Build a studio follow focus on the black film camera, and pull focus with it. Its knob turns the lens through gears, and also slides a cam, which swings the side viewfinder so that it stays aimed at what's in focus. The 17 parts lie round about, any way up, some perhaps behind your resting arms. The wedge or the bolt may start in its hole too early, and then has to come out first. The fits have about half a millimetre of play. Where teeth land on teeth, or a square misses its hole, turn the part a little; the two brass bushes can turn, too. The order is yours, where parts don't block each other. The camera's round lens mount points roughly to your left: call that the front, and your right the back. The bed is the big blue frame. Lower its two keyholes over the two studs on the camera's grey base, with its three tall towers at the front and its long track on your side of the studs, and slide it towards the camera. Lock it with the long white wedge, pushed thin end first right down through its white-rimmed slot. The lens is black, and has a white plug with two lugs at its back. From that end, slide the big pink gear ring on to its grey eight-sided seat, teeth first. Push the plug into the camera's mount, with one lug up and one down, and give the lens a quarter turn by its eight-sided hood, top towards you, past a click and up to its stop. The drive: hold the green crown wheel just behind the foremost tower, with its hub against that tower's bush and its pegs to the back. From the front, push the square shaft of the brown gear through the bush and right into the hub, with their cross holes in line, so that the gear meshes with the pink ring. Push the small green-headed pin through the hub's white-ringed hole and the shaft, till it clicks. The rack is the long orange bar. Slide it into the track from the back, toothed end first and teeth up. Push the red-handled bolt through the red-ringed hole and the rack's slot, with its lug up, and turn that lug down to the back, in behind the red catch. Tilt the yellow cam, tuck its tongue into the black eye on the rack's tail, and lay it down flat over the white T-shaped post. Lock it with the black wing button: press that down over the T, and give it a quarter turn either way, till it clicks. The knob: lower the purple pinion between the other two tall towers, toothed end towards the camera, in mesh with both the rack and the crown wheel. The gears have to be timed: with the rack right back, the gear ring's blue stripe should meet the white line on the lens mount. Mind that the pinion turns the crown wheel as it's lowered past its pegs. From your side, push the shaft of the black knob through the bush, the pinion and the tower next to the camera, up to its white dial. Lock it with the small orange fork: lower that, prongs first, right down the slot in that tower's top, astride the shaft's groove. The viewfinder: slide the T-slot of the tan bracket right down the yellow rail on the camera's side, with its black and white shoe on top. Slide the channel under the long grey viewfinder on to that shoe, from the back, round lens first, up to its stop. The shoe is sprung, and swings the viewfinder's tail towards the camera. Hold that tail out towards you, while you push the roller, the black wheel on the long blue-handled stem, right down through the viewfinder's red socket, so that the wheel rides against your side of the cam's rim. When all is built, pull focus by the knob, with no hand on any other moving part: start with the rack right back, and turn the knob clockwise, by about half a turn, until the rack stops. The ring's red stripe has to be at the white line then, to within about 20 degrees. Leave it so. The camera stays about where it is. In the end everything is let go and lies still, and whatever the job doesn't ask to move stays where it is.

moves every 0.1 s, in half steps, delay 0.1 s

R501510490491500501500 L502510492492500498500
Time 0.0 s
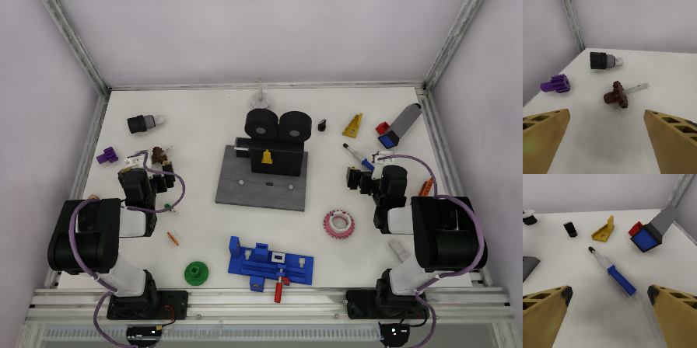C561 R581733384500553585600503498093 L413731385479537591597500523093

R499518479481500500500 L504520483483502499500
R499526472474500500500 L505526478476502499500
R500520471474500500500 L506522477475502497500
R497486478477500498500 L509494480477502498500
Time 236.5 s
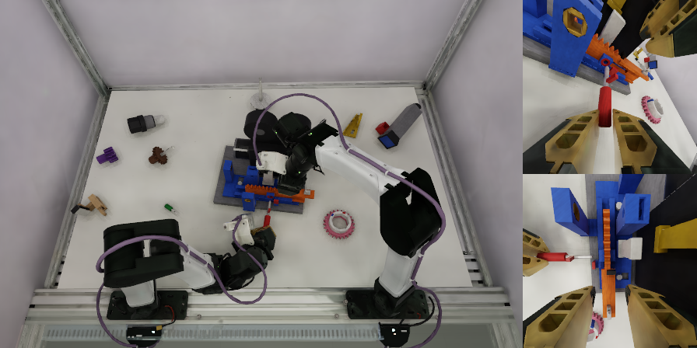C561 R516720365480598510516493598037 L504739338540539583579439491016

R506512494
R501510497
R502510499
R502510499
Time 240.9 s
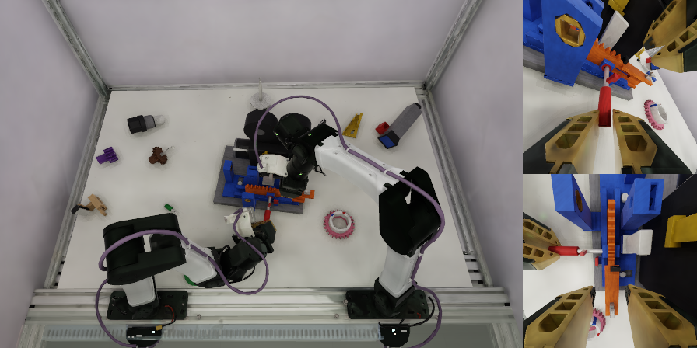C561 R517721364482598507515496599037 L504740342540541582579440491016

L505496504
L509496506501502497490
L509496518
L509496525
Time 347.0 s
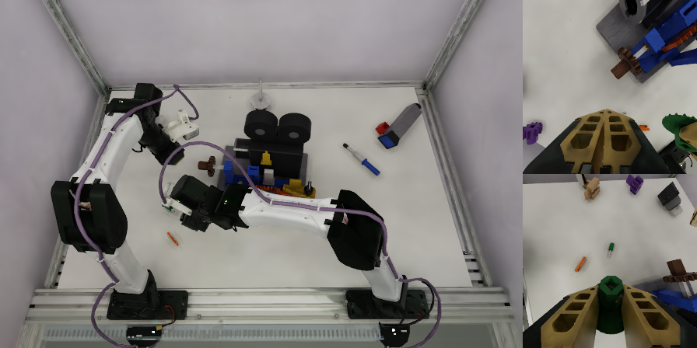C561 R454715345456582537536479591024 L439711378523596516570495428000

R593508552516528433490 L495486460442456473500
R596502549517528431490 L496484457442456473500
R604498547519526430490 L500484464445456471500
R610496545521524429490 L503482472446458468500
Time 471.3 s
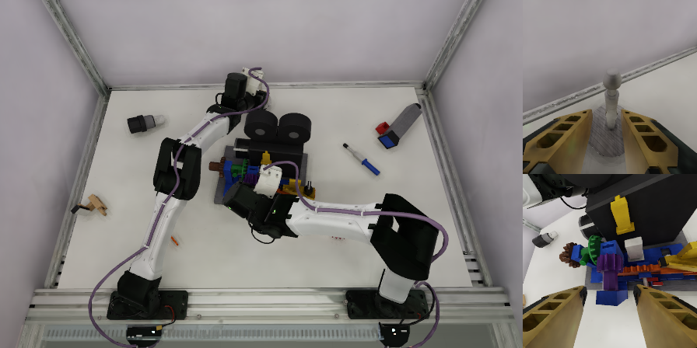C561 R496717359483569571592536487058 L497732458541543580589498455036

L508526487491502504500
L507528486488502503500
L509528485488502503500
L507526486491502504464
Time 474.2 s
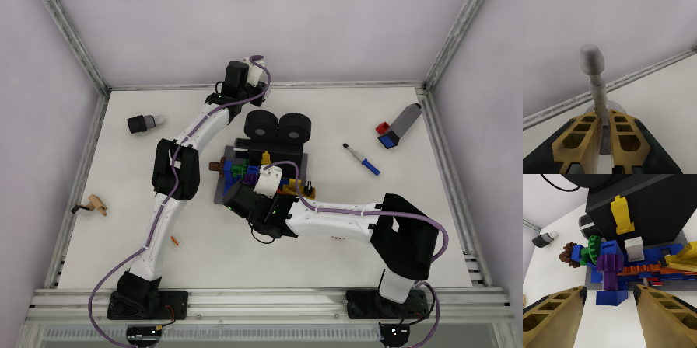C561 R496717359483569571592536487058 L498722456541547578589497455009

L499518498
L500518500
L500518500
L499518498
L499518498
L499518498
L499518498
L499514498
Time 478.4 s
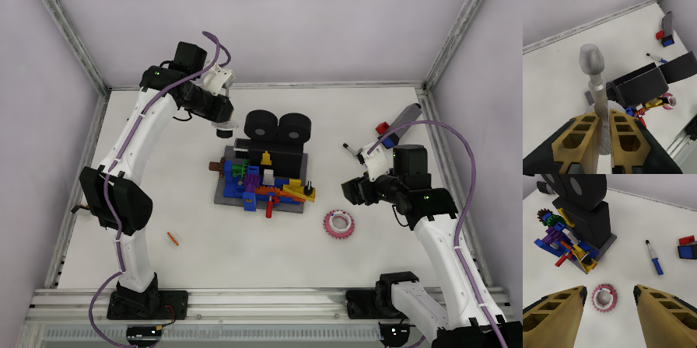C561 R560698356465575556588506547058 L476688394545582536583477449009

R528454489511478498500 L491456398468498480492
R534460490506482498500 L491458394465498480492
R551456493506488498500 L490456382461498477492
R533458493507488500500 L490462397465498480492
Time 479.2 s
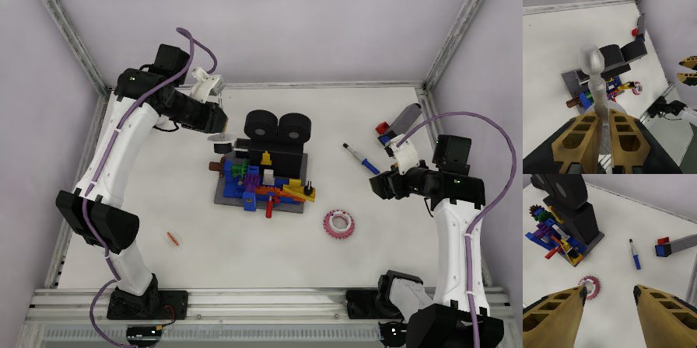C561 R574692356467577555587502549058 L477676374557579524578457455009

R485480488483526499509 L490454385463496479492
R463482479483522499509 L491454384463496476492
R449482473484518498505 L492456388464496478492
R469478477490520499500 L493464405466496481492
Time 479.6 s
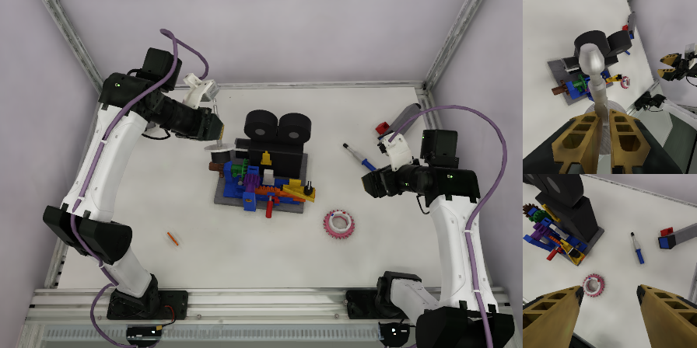C561 R570693355472583549590505543066 L477669363563576518575447460009

R479472478494522499506 L498482423469498485492
R484468479499522498506 L501498435468498487492
R484466479502518499500 L505506442469498489492
R490466480504516499500 L506502446475498490492
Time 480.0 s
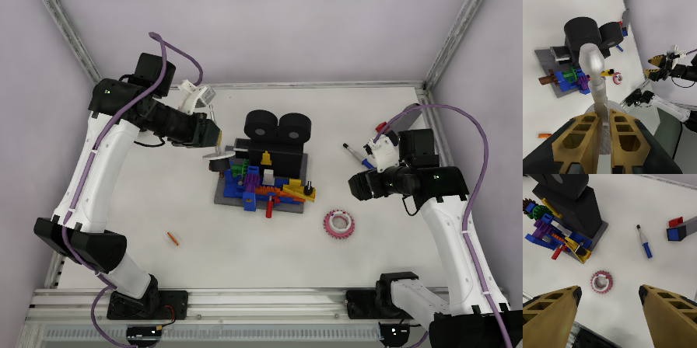C561 R564694353476586544592506538071 L477667357566574514573441466009

R494466483506516501500 L505496449479500490492
R493466485506514501500 L507492452482500490492
R491464487507512500500 L511490455483502489492
R491464487508512502500 L512492456485502488492
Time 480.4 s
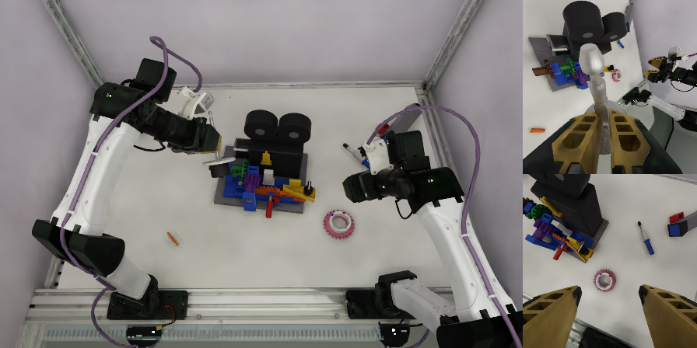C561 R561694351479587544594505534071 L477669354566574511574439472009

R494464487508510502500 L512492459485504488492
R502466489508510502500 L508488461488504489492
R505466492508508502500 L509484466489504490492
R506466494508508505500 L507486467489504490492
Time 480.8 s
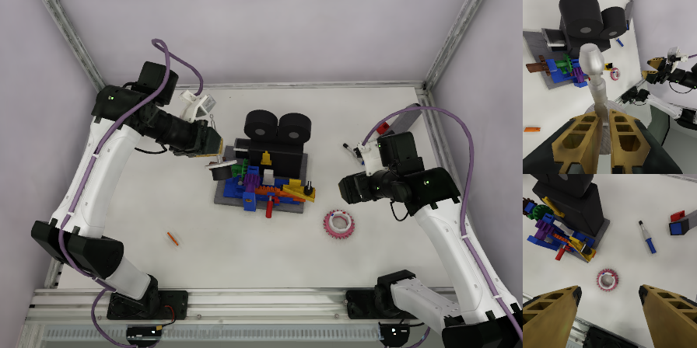C561 R559693350481588544594504532071 L478670353567574510573437473009

R506466494508506505500 L506486465490504492492
R505466492509504503500 L504486466492504491492
R503468493509504503500 L504488469490504492492
R504472495507504503500 L501494476492502495492
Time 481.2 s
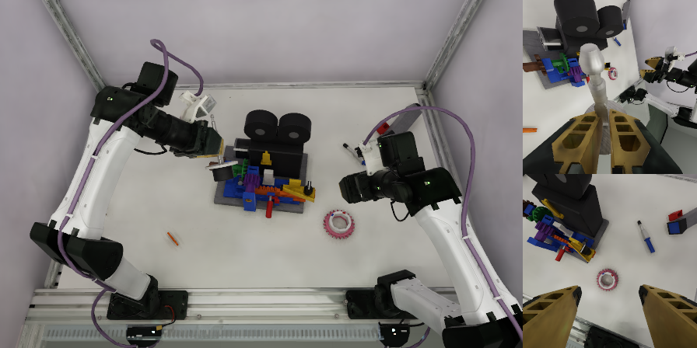C561 R560692350481587545595505531071 L479668351569572509571435473009

R502484496 L501500483492500498492
R502496499 L498504489493500500492
L498504494
L498504497
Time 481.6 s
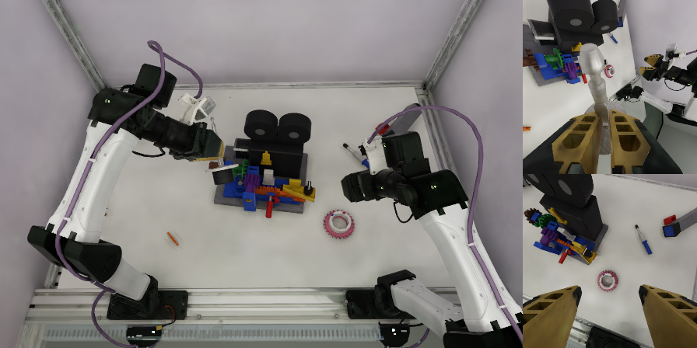C561 R560689349481586547595505530071 L479667348570571506570433474009

hold
hold
hold
R485496491502504499505 L508524487491500501492
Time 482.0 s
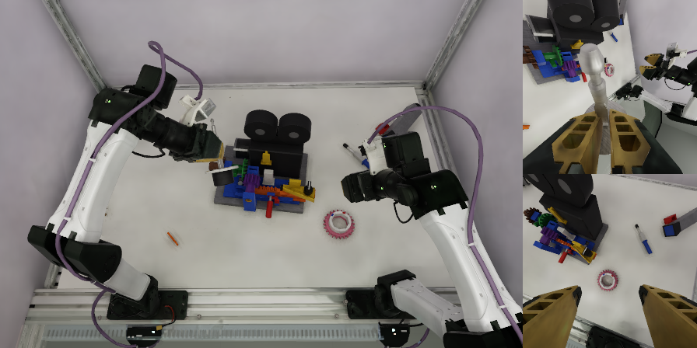C561 R560689349481586547595505530071 L479668348570571506570433475009

R470490479504508499505 L518550472481502503492
R457484471506510498500 L528566463473502503492
R474484479504514499500 L525544479483502499492
R484480482508520502500 L524540482487500499492
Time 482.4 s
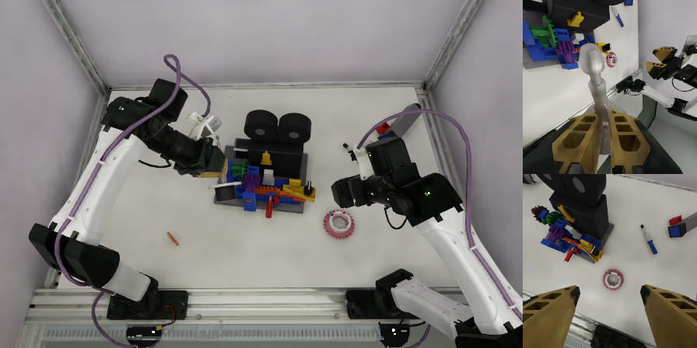C561 R554688345481586548595504531075 L480676341567574494572433484009

R485476481512522504500 L521542477489500498492
R474472471513520506500 L524556463483502499492
R484472479513518506500 L520542473487500499492
R484462475518522512500 L517538475488502500492
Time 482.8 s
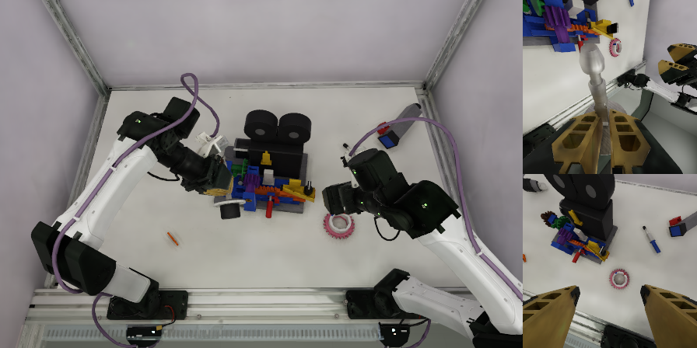C561 R548685341481583552596504528075 L482685334565574484574433491009

R479454468523524516500 L512538471489502502492
R484458472520520516500 L509530477493502500492
R487452473522522524500 L508514490
R489448472524524530500 L509498506
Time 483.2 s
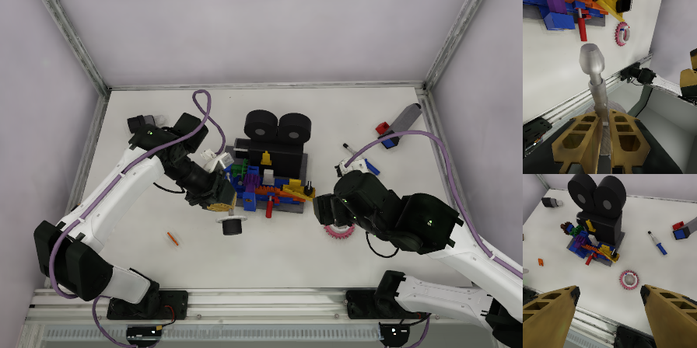C561 R542680334477577560596509525075 L483691328563574477576435496009

R487454473522518526500 L508494509504500495492
R494456483517518527500 L507496507505500497492
R501460490515518526500 L507496507
R494460483515510526500 L504496507
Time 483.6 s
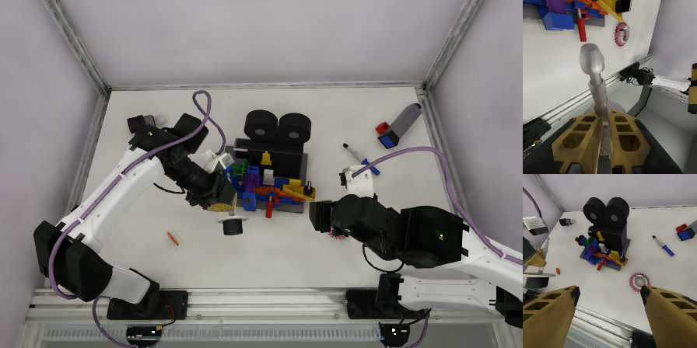C561 R538674329469568566595520523075 L483691328564574478575434496009

R491458479515508526500 L503496505
R479458483511504528500 L502498503
R466462484511502531500
R454464484507500533500
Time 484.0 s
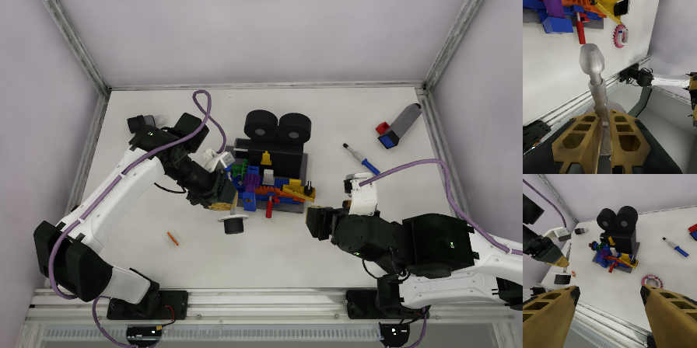C561 R534669324460561568591532526075 L484691329564574479575434495009

R441460483508498538500
R427476490507502536500
R411494496506504534500
R403512498505506530500
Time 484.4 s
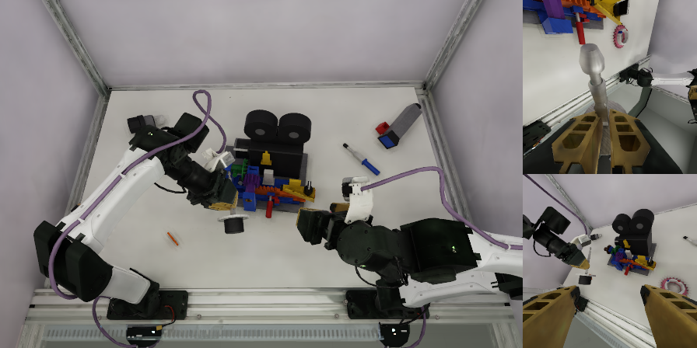C561 R526664321448551568584546529075 L484691329564574479574433495009

R422516501504506521500
R422518498503504522500
R420522497503506527500
R416526495504506528500
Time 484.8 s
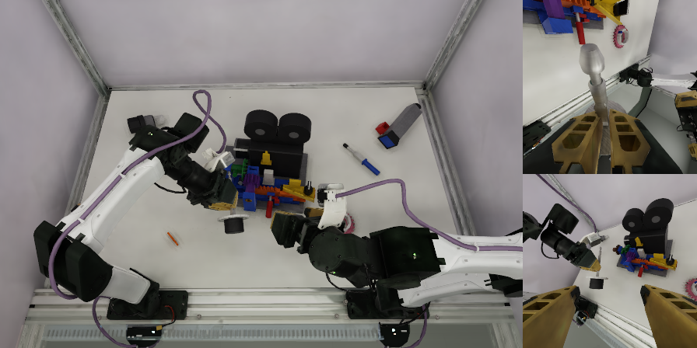C561 R514667320445547569580553528075 L484691329564574479574433495009

R410536494504506528500
R410538494504506531500
R426530493502506532500
R436532494502506529500
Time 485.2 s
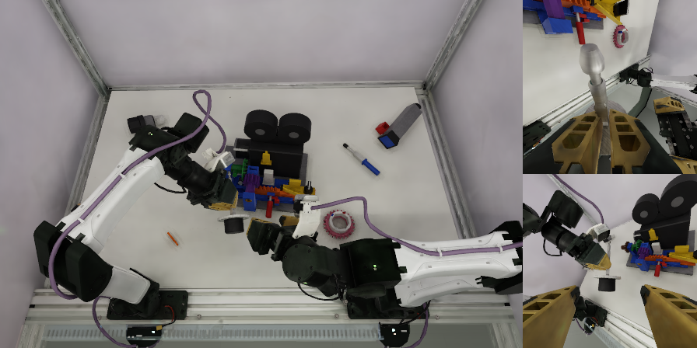C561 R502675319441541570575560528075 L484691329564574479574433495009

R446534494503504527500
R453540494503504522500
R463534495502504518500
R475530495502504511500
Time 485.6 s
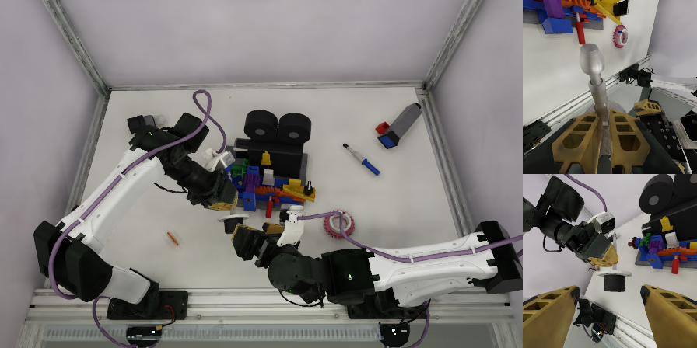C561 R494681318438535571569567527075 L484691329564574479574433495009

R485528495502504506500
R491532497
R496536498503502498500
R496538498504502495500
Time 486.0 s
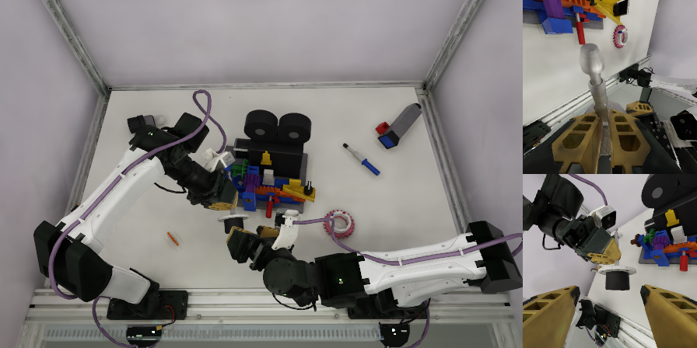C561 R492683318438533571567570526075 L484691329564574479574433495009

R498536497503502493500
R496536498505500492500
R498536497503500493500
R499532498503500493500
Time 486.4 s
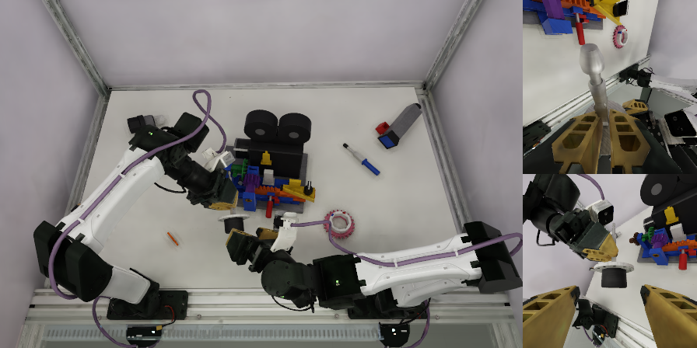C561 R491685318438534571568569526075 L484691329564574479574433494009

R499526498504502495500
R499524498
R499524498
R499524498
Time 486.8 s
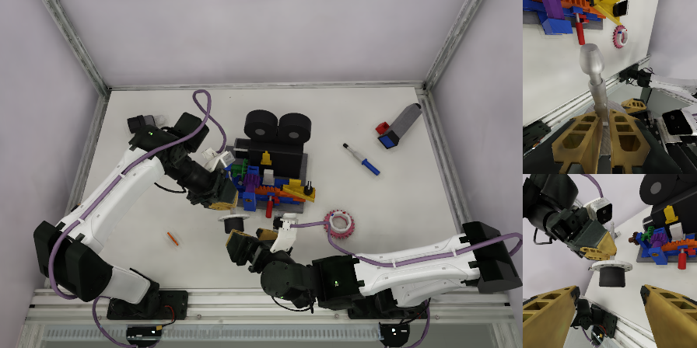C561 R491686318438534571568568526075 L484691329564574479574433494009

R501522497
R501518497
R500508500
hold
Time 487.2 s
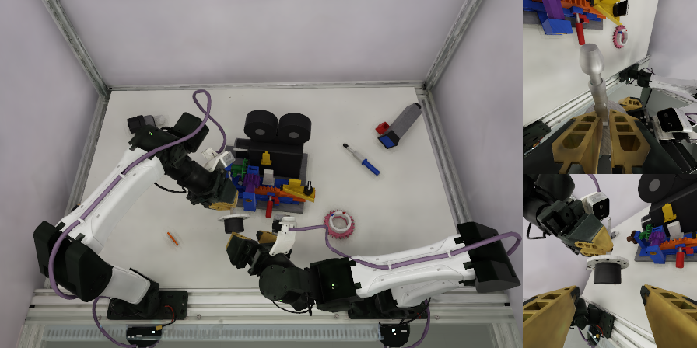C561 R491689317439534572569567527075 L484691329564574479574433494009

hold
hold
hold
hold
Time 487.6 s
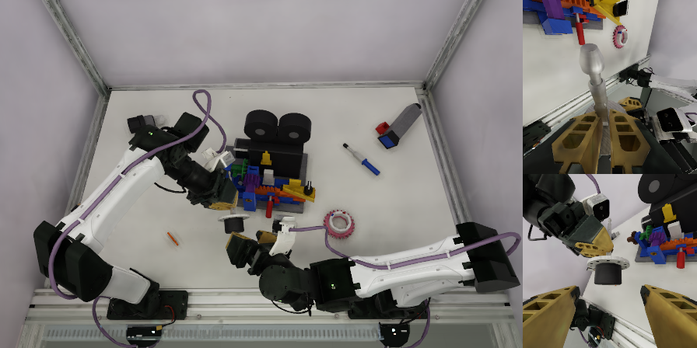C561 R491689318439533572569568527075 L484691329564574479574433494009

R493502500497498499500
R483502499497498502500
R472504504
R463502510496496505500
R468492509495496508500
R471486514495496508500
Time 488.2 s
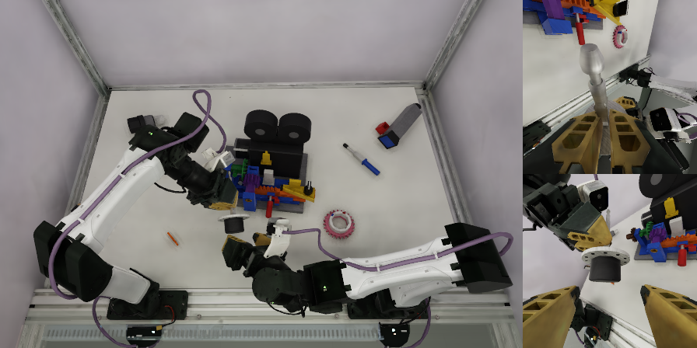C561 R489693318440535572571565527075 L484691329564574479574433494009

R473482517497496509500
R474484519495496508500
R477482512497496507500
R478482510497496507500
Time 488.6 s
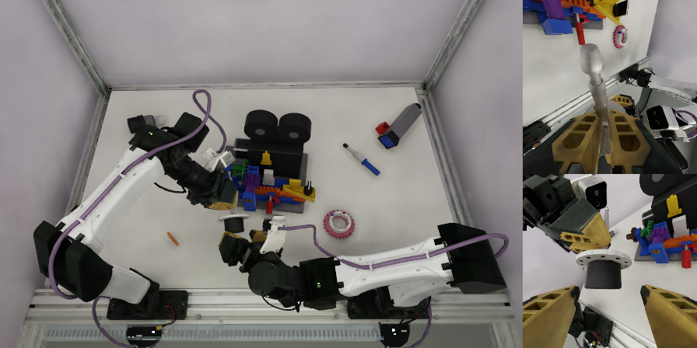C561 R487694320441535572571566526075 L484691329564574479574433494009

R476482511497496507500
R475482514497496507500
R478482514497498507500
R480480513497498507500
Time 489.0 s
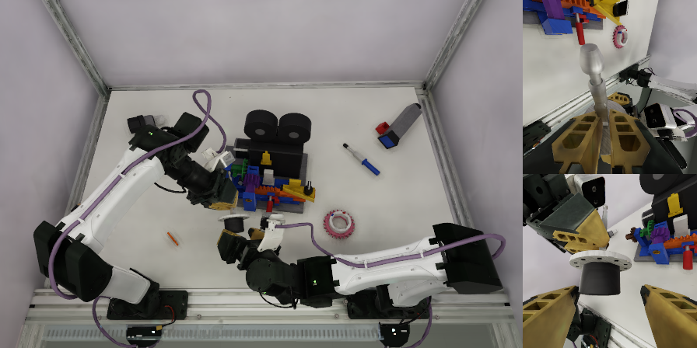C561 R486695322441536573572565526075 L484691329564574479574433494009

R480478510495498508500
R481474508497496509500
R482474505497496509500
R482474502497496509500
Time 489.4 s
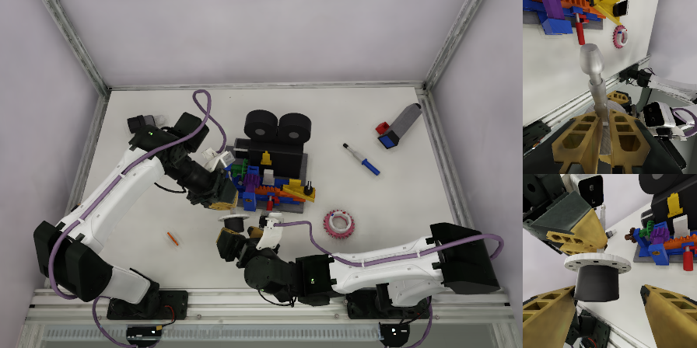C561 R486696323442536573572565525075 L484691329564574479574433494009

R483476504495496508500
R483476504497496507500
R487480502497496507460
R493490500499498503460
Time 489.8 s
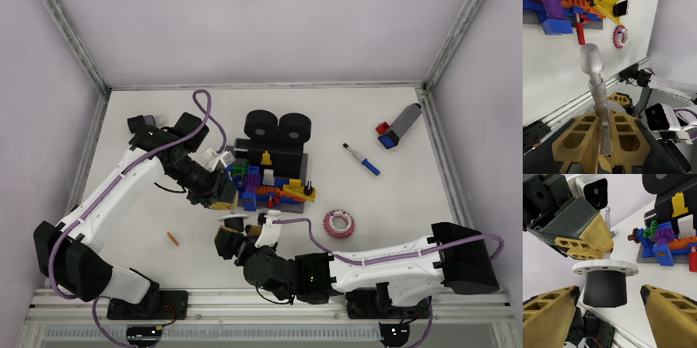C561 R484694323440535572570567525066 L484691329564574479574433494009

R497496499498498501460
R500500500500500500460
R500500500500500500460
R500500500500500500460
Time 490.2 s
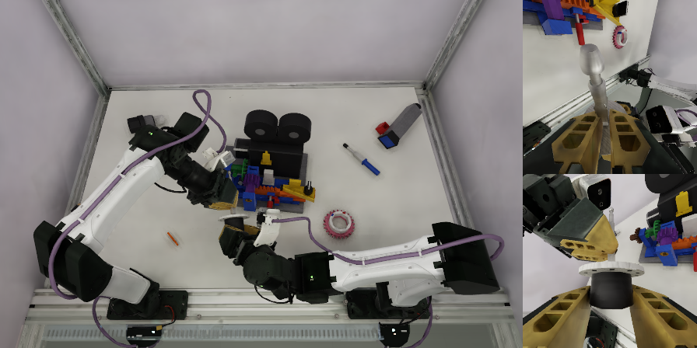C561 R483693323439535572569568526042 L484691329564574479574433494009

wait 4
L500500500500500500514
L500500500500500500514
L500500500500500500512
hold
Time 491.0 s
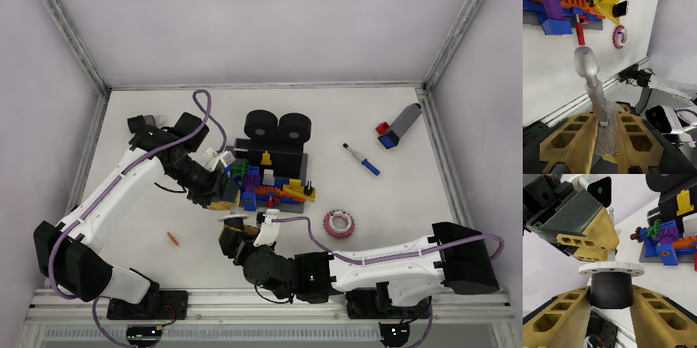C561 R483693323439535571569568526042 L484691329564574479574433494021

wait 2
L490496492496504501500
L481490481494506502500
L466474489494508502500
L454462492492506503500
L455460512496500501500
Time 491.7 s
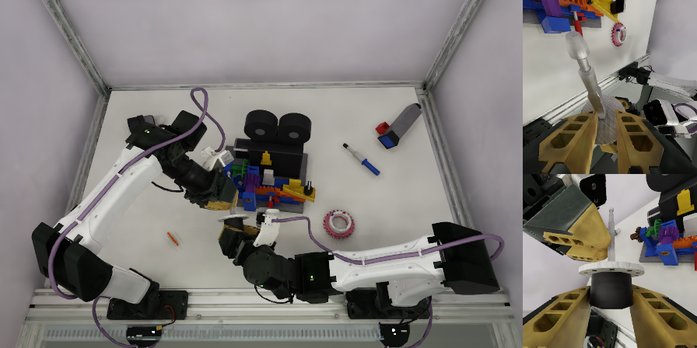C561 R483693323439535571569568526042 L482687328564573479574433492022

L465474520496498501500
L479496511492500503500
L488506503491502504500
L492512498491504504500
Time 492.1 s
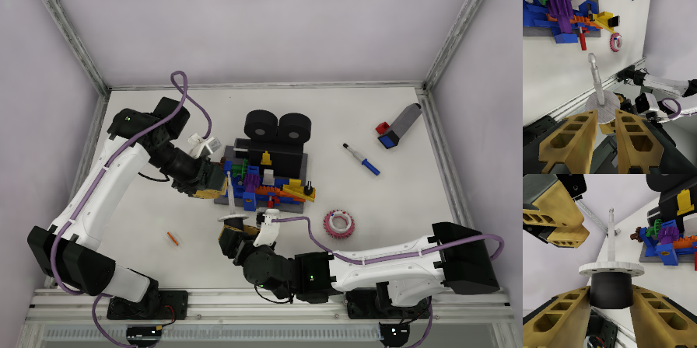C561 R483693323439535571569568526042 L478681332566573482573432492022

L493512500492502503500
L493512500492502503500
L493512500492502503500
L496512501492500503500
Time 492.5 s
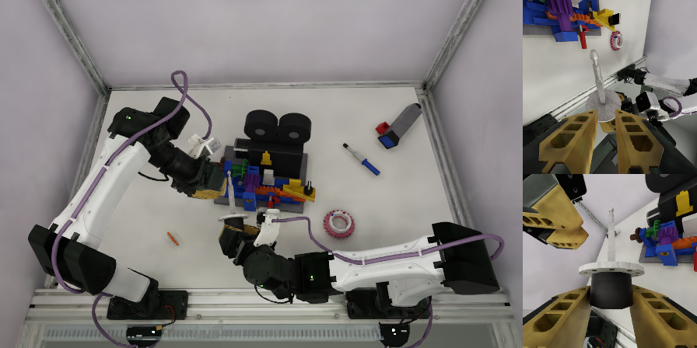C561 R483693323439535571569568526042 L477681332565573481574433492022

L497506499
hold
hold
hold
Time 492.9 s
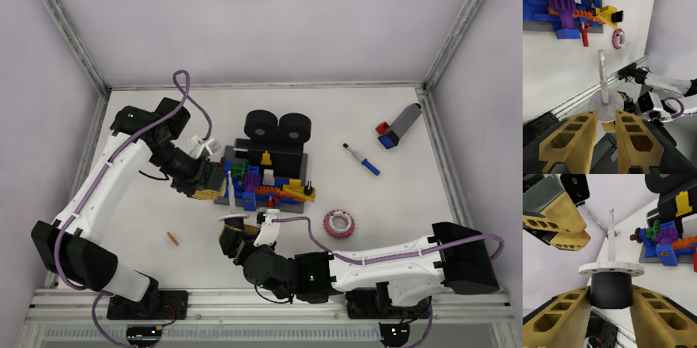C561 R483693323439535572569568526042 L477682332564574479574433493022

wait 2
R497496495498504511490 L499504503505506497509
R495490492494508520490 L501506504511514495509
R493486490492512532490 L499508506516518495505
R493484485488514541490 L500512507518522495500
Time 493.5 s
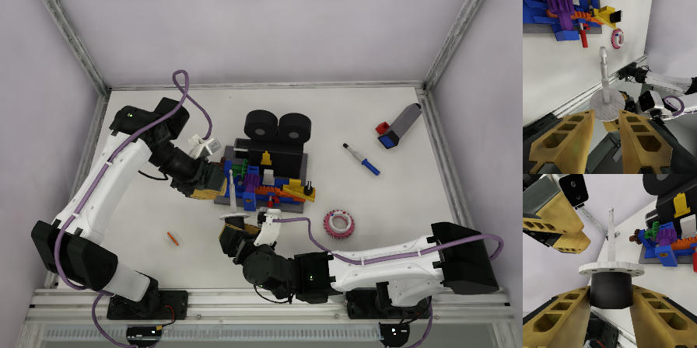C561 R484692324440533573568570524042 L477683332565573479573432489030

R486498478487510542490 L501514509518522495519
R484518475486506540490 L499516510518522495519
R481538471486504538490 L499518513518522495510
R483548470487502535490 L498520516518522495500
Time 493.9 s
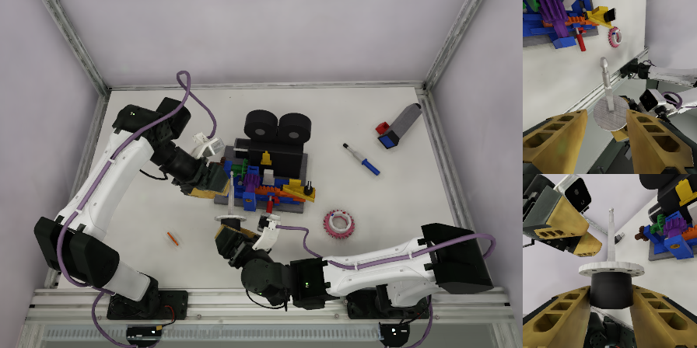C561 R481691321439526575555581518042 L476684333565573478569432476049

R487562468481500541490 L498526518523528495519
R490572466478502550490 L500530522527534494519
R497556473480500542490 L499526517524528496510
R504558476480504546490 L499528520528530496513
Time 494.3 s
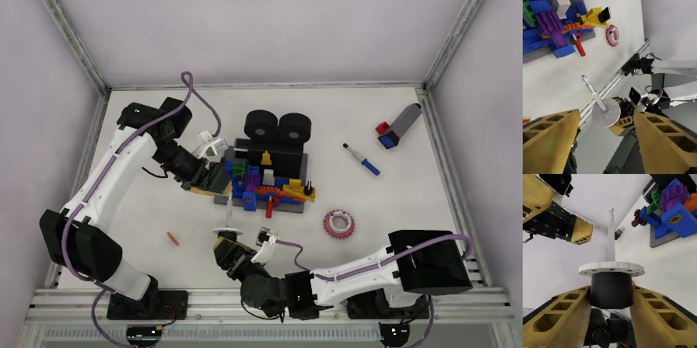C561 R478702317436522574544589512042 L476687335564573476563432462067

R510554482477506556490 L496532524533534495513
R517574486478506547490 L495536529534536494507
R525586491481504536490 L495540532536536496500
R526566495483504533490 L495538529532532498500
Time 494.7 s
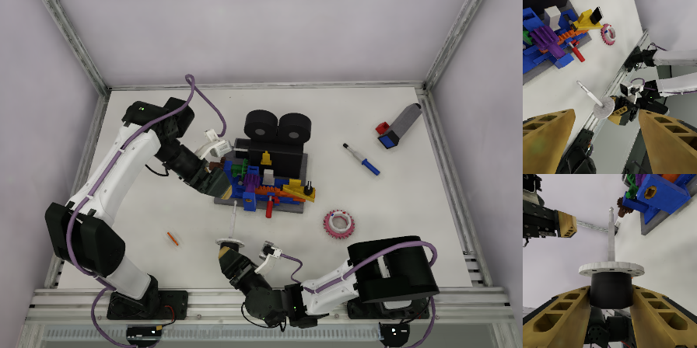C561 R478715315436517575529596503042 L476690338564572474553434446080

R523552506488500522490 L494538528534536497500
R523544516492498510490 L494542530537538498500
R524532525495500503490 L493546533540542495500
R524524530 L491546534543544496500
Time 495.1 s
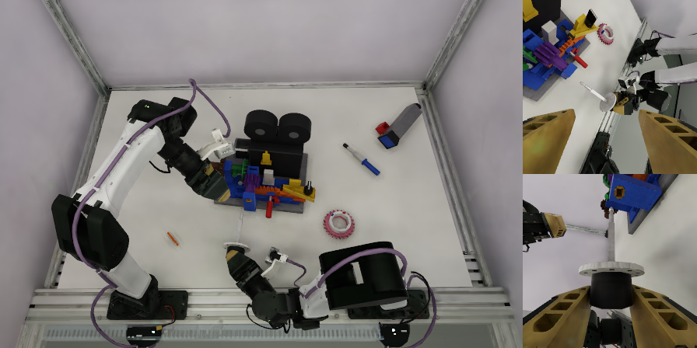C561 R481723317437515576522598499042 L476693341563573473540441430080

R516518518 L491546534543544496500
R512518504497494499490 L491548534543544496500
R506518494496492498490 L491550534541544497500
R506518494496492498490 L491552534541544497500
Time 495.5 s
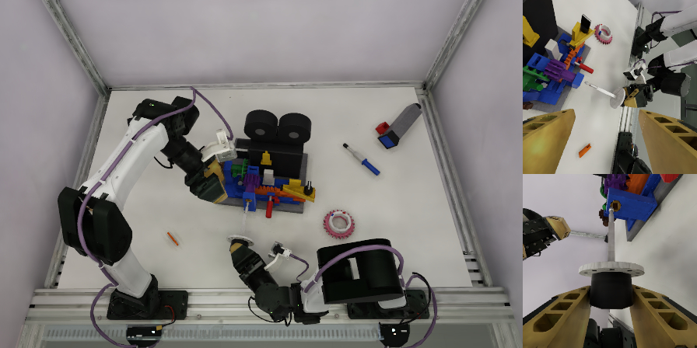C561 R483723321439514578520598498042 L476698346562574474521453414080

R506518494497492495490 L490552533540546495500
R506518494497492495490 L490552533540546495500
R506516494498494497490 L489550531538544497500
R504510495 L491548527537540498500
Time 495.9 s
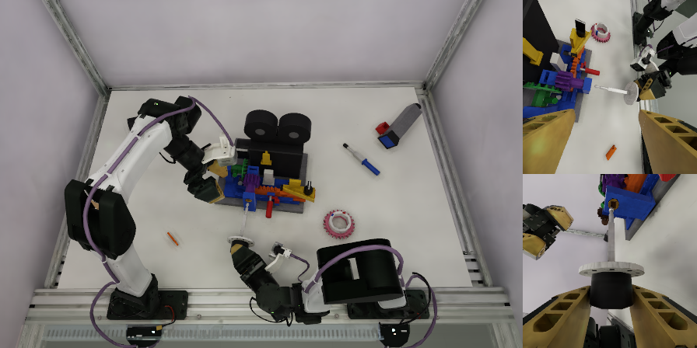C561 R483725320437515576521598498042 L476702352560576474500468405080

R501506497 L491542523531534499500
L493540522525528503500
L491540520523524502500
L491540520521522503500
